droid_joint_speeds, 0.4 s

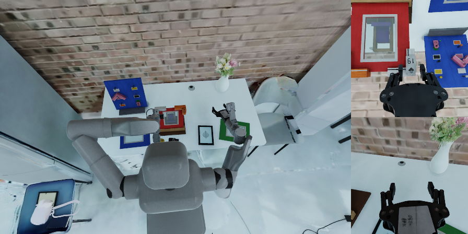R joints -5 14 32 -124 3 49 44, 465 -343 220, 94 21 -28, 22 -98 1, 70. L joints -117 32 104 -122 18 2 -79, 418 60 255, 61 0 -79, 0 100 0, 38. Camera -121 -28 1220, 47 -2 -88, -7 -100 -1

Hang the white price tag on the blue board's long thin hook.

[0.00, 0.00, 0.00, 0.00, 0.00, 0.00, 0.00, 0.00, 0.03, -0.01, 0.03, 0.03, 0.04, -0.01, 0.03, 0.44]
